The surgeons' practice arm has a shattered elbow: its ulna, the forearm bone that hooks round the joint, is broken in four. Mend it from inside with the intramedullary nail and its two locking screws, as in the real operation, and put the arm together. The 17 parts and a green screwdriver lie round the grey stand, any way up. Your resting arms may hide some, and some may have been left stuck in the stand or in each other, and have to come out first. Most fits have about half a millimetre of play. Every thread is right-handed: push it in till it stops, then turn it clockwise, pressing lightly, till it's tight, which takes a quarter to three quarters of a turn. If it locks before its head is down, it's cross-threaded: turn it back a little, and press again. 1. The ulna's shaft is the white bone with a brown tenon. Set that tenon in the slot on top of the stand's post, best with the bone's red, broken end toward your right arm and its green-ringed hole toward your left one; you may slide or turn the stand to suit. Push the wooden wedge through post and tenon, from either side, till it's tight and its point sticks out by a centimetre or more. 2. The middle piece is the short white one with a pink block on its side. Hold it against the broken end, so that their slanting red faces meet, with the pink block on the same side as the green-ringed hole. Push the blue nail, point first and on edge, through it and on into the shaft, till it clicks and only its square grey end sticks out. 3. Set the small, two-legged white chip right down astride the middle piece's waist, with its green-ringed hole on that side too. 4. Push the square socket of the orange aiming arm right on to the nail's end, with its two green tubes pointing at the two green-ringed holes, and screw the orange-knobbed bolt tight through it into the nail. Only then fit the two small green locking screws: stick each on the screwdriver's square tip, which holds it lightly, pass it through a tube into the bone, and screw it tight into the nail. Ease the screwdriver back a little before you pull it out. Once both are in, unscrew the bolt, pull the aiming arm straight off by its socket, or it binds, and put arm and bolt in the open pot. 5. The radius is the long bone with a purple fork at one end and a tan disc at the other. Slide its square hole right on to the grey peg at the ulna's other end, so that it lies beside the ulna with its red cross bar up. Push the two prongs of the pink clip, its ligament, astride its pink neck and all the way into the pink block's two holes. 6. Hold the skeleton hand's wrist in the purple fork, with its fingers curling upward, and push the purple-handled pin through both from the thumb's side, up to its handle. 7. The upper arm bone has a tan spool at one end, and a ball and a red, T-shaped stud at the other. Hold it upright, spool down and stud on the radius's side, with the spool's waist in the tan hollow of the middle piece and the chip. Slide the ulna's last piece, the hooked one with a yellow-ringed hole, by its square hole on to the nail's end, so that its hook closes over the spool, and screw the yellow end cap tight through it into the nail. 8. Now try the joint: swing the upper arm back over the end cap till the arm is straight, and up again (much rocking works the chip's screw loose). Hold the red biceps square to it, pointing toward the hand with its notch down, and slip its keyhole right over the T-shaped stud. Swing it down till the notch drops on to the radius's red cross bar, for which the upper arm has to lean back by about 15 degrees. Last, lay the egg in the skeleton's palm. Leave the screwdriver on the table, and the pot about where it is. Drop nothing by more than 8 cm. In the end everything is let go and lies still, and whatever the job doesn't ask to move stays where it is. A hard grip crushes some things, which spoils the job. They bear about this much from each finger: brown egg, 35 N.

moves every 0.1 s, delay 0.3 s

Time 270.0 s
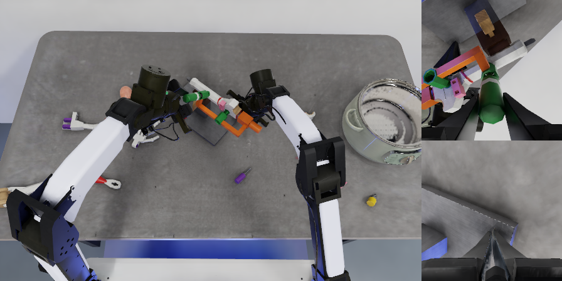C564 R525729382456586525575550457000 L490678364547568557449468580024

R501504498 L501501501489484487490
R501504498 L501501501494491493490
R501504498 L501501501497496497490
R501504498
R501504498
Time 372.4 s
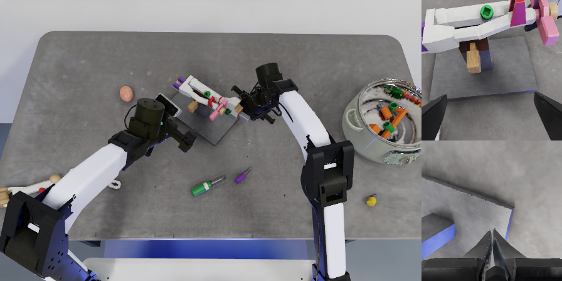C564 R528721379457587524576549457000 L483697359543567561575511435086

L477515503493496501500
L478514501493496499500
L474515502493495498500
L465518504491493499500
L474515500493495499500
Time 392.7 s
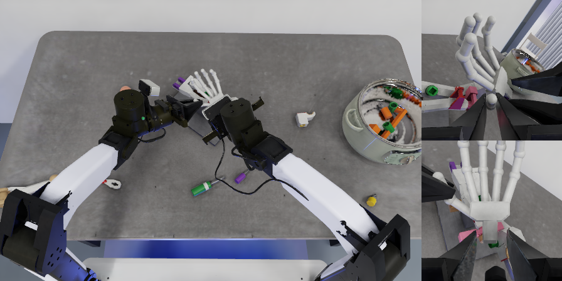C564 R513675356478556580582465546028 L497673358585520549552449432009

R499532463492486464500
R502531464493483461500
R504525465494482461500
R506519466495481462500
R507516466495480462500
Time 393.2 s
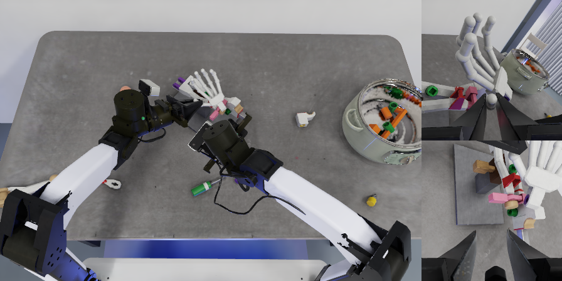C564 R511683341490569572555444562028 L497673358585520549552449432009

R509515470494480462500
R510515473494480462500
R510523480491480463500
R510531486489480463500
R512541492485482464500
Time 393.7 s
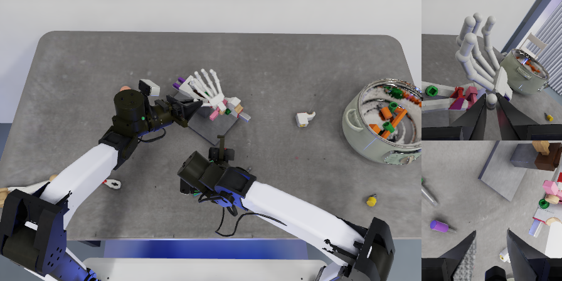C564 R511691327511574566497434575028 L497673358585520549552449432009

R512546494482482464500
R514545495481484467500
R516542494481485469500
R515531494484488476500
R512522495488491482500
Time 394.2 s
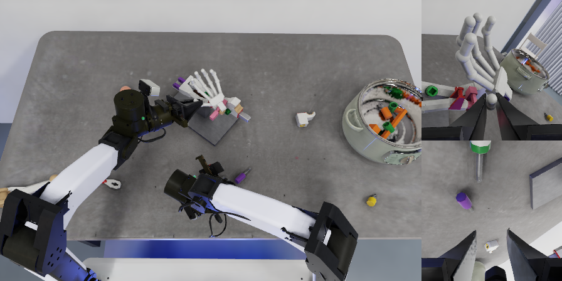C564 R515709322534575556446466577028 L497673358585520549552449432009

R508510496493495490500
R506504497496498494500
R505500497497499497500
R505500497498500497500
R505500497498500497500
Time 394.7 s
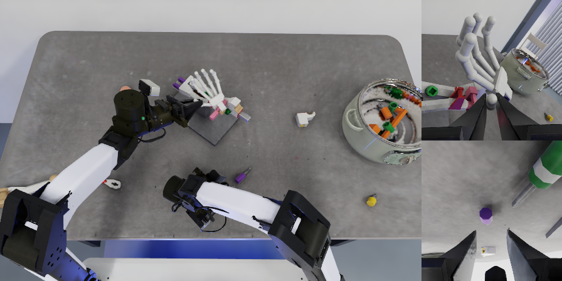C564 R518720321546574549431495572028 L497673358585520549552449432009

R505500497498500497500
R504501498498499498500
R502501499
hold
hold
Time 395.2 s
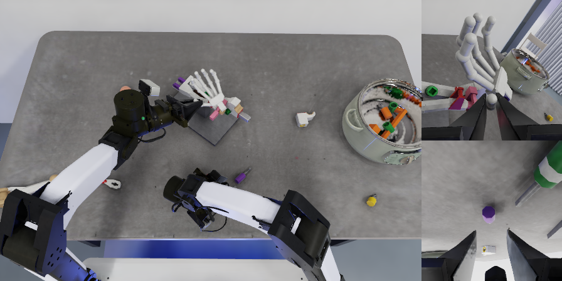C564 R519720320548573549431497572028 L497673358585520549552449432009

hold
R502502497501497497513
R502504495502493495513
R500502497502494496507
R498499500502496499500
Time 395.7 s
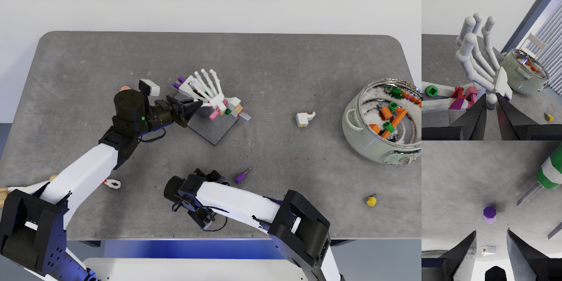C564 R519720320548573548430499572031 L497673358585520549552449432009

R499498502
R499499502
hold
hold
hold
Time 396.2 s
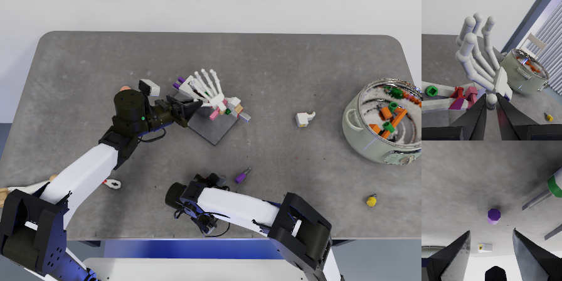C564 R520721319548571552426501567040 L497673358585520549552449432009

hold
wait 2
R502503503499501501500
R505507506498501502500
R510513511496502503500
R510514513495502504500
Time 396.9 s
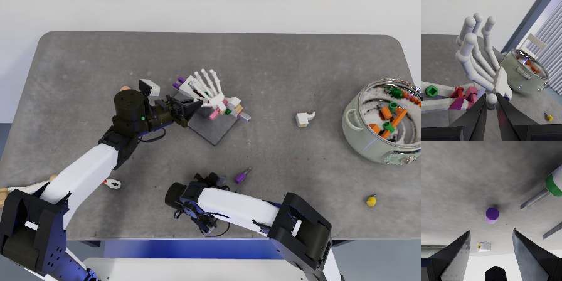C564 R520721319547570553426500567040 L497673358585520549552449432009

R508513513496502505500
R504508507497501504500
R503508505498500503500
R504507505
R505508506
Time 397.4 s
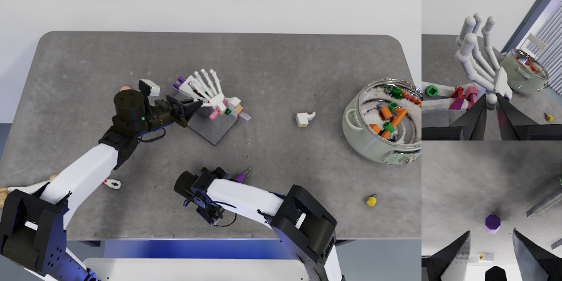C564 R524726324546575548428500569040 L497673358585520549552449432009

R503506505498501502500
R503506504
R502505503
R502506503
R502507503
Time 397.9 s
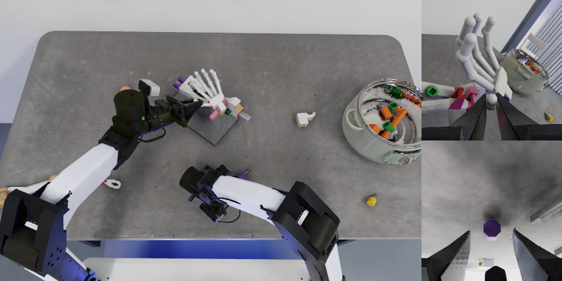C564 R526729326544576547428500569040 L497673358585520549552449432009

R502505502499501501460
R501503500499500501460
R500502499499500501474
R500502500499501501485
R500502499499501501485
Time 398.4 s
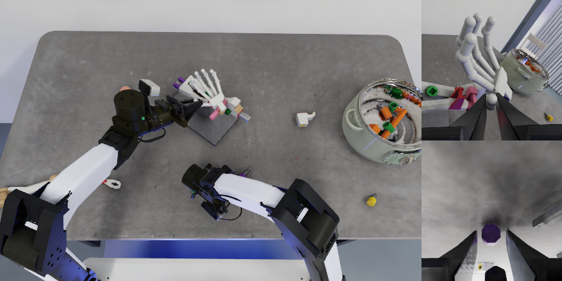C564 R527731328544577547428500569022 L497673358585520549552449432009

R500501499499501501485
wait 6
R500496500 L491500503499496501492
R499491500 L482500505497493502492
R494479503506500504490 L463502507493486505492
R490468507512501508490 L449505509490481507492
R481458510521503516490 L439508505487477509492
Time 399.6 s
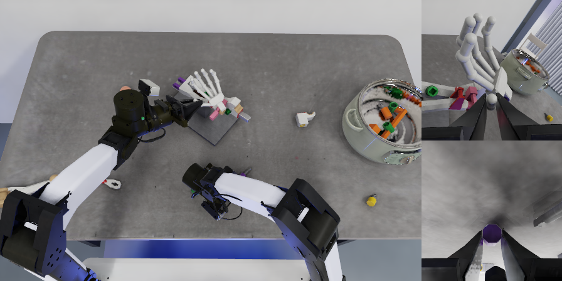C564 R527730327544578545428500570016 L496672358584520550553449432009

R476453512526505522490 L436510500486476509492
R472449514529507526490 L434512492485476510492
R471448515530508529490 L434513486485476510492
R466457520526505526490 L436514479485477509492
R460466526522503523490 L438514474485478509492
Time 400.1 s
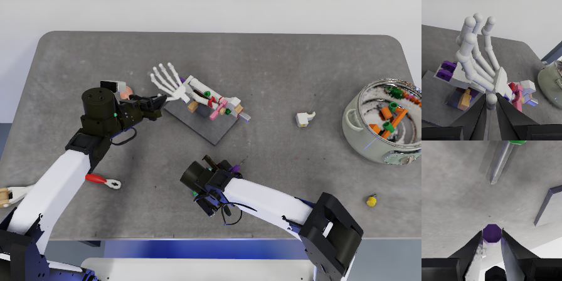C564 R520715330529574561434469569016 L471672361562537570576449460009

R453477535518500518490 L441514469485478509492
R448482541517498515490 L442514464485479509492
R447485545517497513490 L445514459485479509492
R449485547518497512490 L448514455484480509492
R449485548520497513490 L454513453485481509492
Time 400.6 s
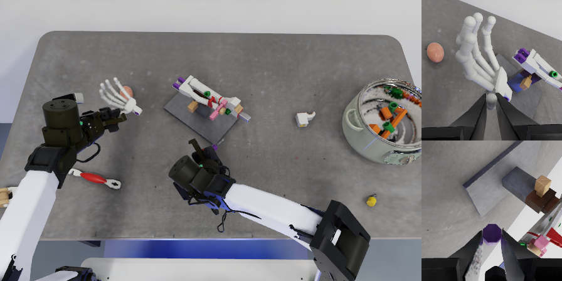C564 R502702341508558581454430555016 L442674350529558576590457500009

R449484548521497513490 L459512453485482508492
R454484546522498513490 L473508471490487504492
R460484544523499513490 L486505490493493500492
R473486532520500511490 L506498520500501493492
R484487522516501509490 L519494540505506489492
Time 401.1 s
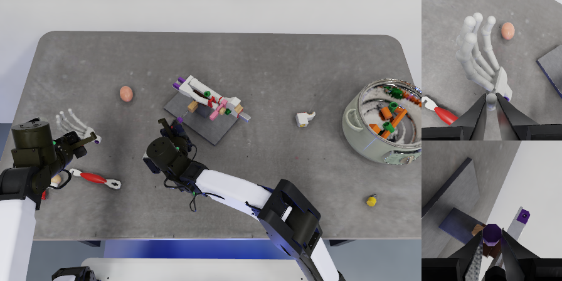C564 R478701362494536593464412532016 L421678332499575566590472533009

R493486511510501506490 L529492552508509487492
R499488505505502504490 L534492555509510486492
R501491501503502503490 L537493555509512485492
R502493501502502502490 L538495554508512485492
R502494501502502502490 L541498552508513485492
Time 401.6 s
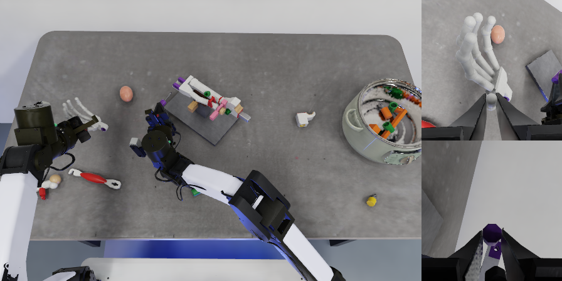C564 R468699373489515598472405512016 L426678345511573567588461528009

R502494500502502502490 L543500551508514485492
R501494500502502502490 L546504547507515485492
R501496500 L548505545507516485492
R500498500 L548509539506516485492
L546511534506516485492
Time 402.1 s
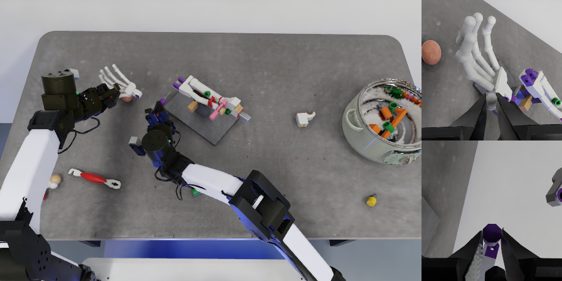C564 R468698374489514598474404511016 L444679370541560569579439506009

L536510523504513489492
L527507515503510492492
L514501507502505496492
L506500502501502498492
hold
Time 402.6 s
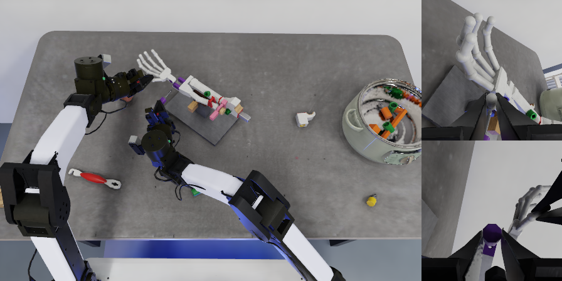C564 R468697374490513599474404510016 L463685386567544561564425484009

hold
hold
hold
L501502500
L501503500
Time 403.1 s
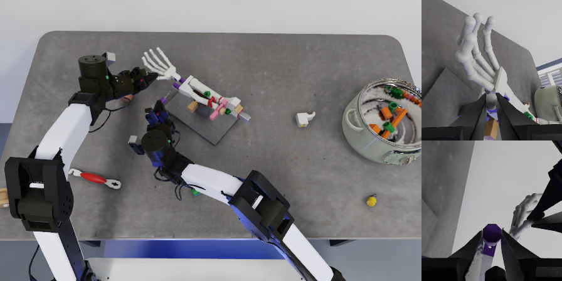C564 R468697374490513599475404510016 L465685388569541559561423481009

L501505500
L501508500
L500509500499500499492
L500508500
L500507500
L500507500
L500508500
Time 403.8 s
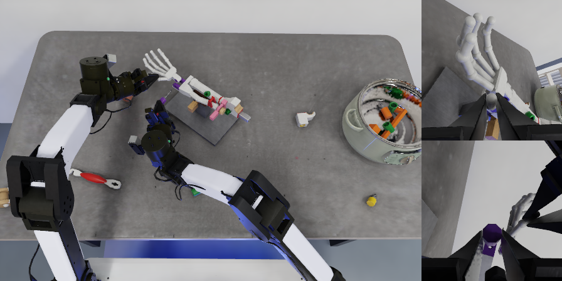C564 R468697374490513599475404510016 L466687388570540559561423481009

L500508500
L500507500
L500506500
L500505500
L500505500
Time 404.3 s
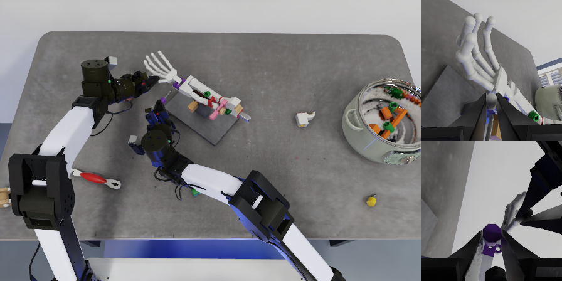C564 R468697374490513599474404510016 L466689388570540559560423481009

L500504500
L500503500
L500503500
L500503500
hold
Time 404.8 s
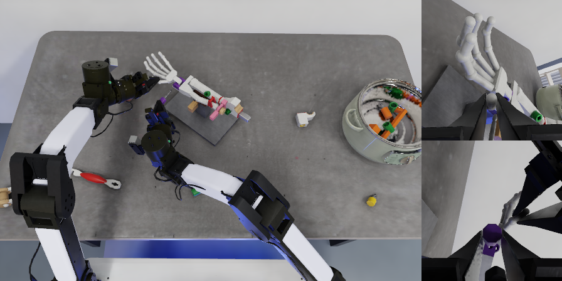C564 R468697374490513599474404510016 L466690388570540559560423481009

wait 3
L500501500
L500503500
L501504500
L501504500
L500502500
hold
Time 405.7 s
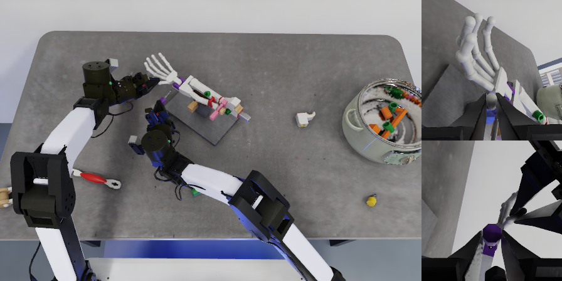C564 R468697374490513599474404510017 L466691388570540559560423481009

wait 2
R501500501
R502500502500501500490
R504499504501502500490
R506499507501503500490
R506500506
R505500505500502500490
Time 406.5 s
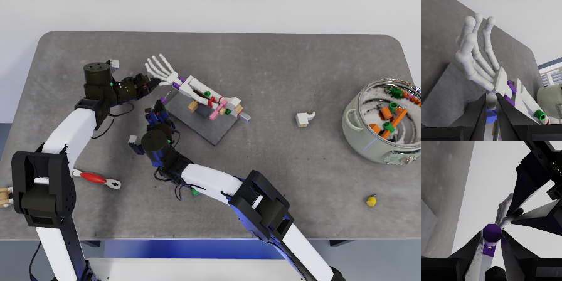C564 R468697374491512599475404510017 L466692388570540559560423481009

R504500504500502500490
R503500503
R503501502
R502502502
R502502502
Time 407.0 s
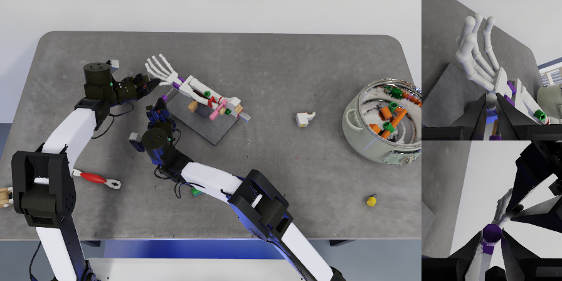C564 R469696376493511599475404509017 L466692388570540559560423481009

R502502502
R502501501
hold
hold
hold
hold
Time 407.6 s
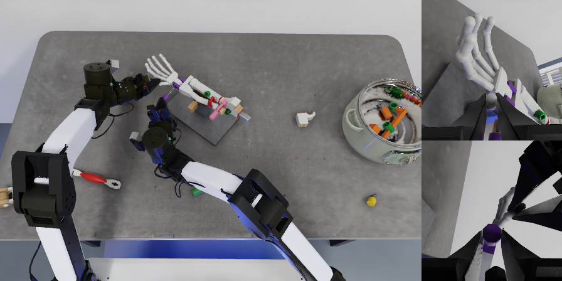C564 R470697376494512599475404510017 L466692388570540559560423481009

R501500501
R502500502
R502500503
R502500503
R501500503
R502500503
R502499503
R503499504
R503499504
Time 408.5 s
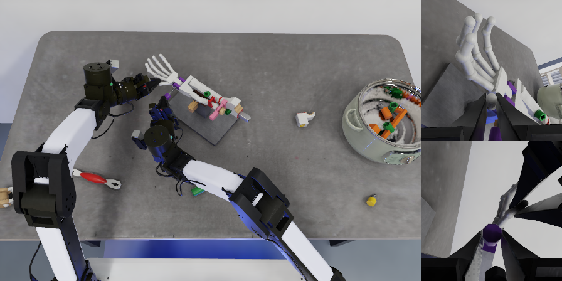C564 R471697377494512599475404510017 L466692388570540559560423481009

R503499504
R503499504
R503499504
R503499505
R504499505
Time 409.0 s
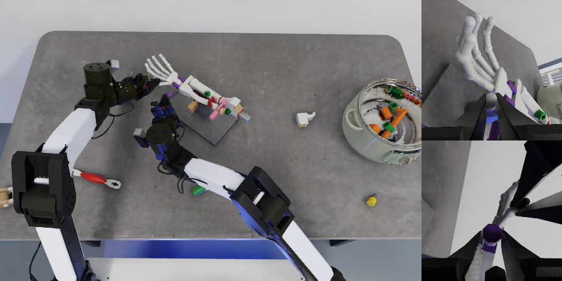C564 R472697379494512599475404510017 L466692388570540559560423481009

R504499505
R503499504
R502500503
R502500502
R501500502
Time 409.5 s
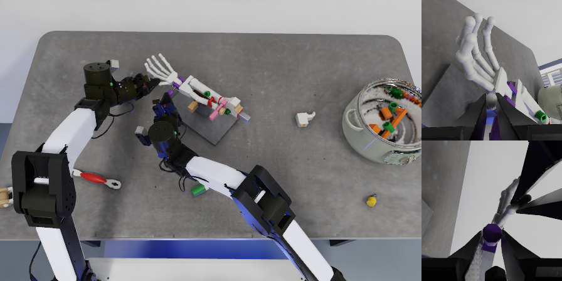C564 R473697380494512599475404510017 L466692388570540559561423481009

hold
hold
hold
hold
hold
R500500500
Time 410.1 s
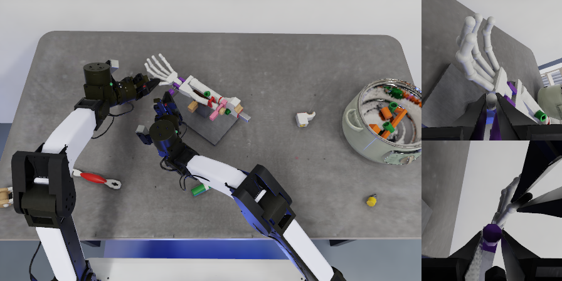C564 R474697381494512599475404510017 L466692388570540559561423481009

hold
R501499501
R501499502
R502500503
R503500504
R503500504500501500490
R504499505
R504500505
R503500504
R503500504
R504499505
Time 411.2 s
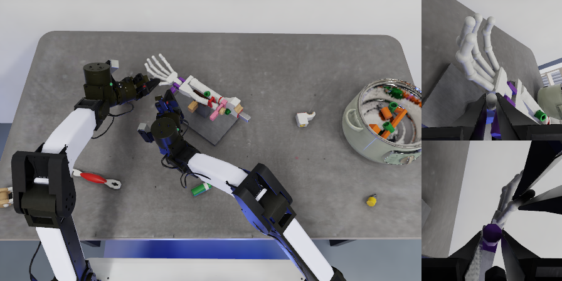C564 R475697383495512599475404510017 L466692388570540559560423481009

R504499505
R504500504
R502500503
R503500503
R503500503
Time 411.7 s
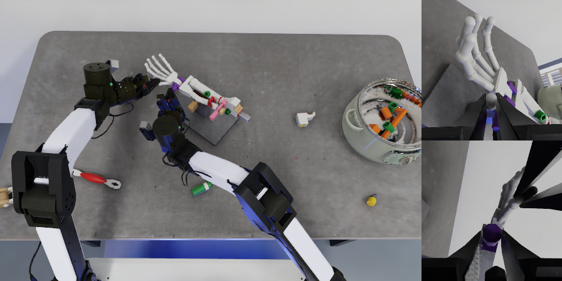C564 R476696384495512599475404510017 L466692388570540559561423481009

R503500503
R503500503
R503500503
R502499502
R502499502
R502499502
R502500502
R502500502
R501500502
R501500501
R502500501
R501500501
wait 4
R502499502
R503499503
R503500503
R503499503
R503499503
R503499503
R503500503
R503499503
R503499503
R503499503
R503500503
R503500503
R503499503
R503499503
R503499503
R503500503
R503499503 L500500501
R503499503
R503500503
R503499502 L500500500501500500514
R503499502 L500500500501500500514
R503500502 L499500501501499500511
R502499501 L498499504502497501500
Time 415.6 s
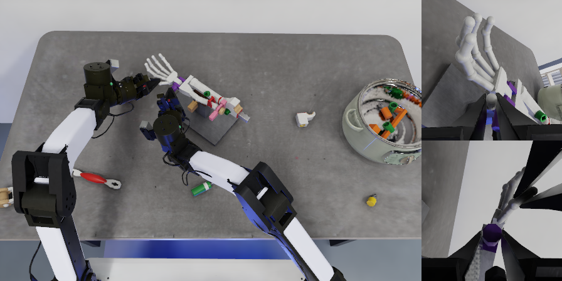C564 R476697384494512599475404510017 L466692388570540559560423481010

R502499501 L497499505502497501500
R502499501 L498498504
R503499501 L498498503
R501499499 L495497500
R500500498 L492496496
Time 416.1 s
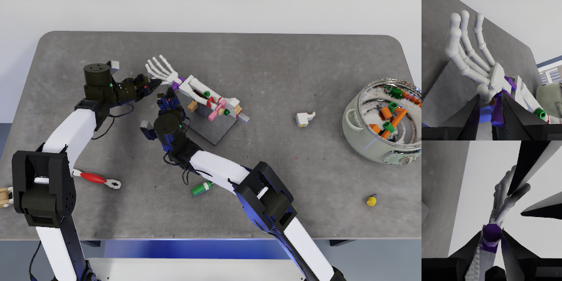C564 R476697385493512599475404510016 L466693387571540558560422481022

R500500498 L483494491500498501500
R499500497 L474492487501498502500
R499500497 L461495484502496505509
R499500497 L452500482503494508509
R499500497500501500514 L445504480503491511506
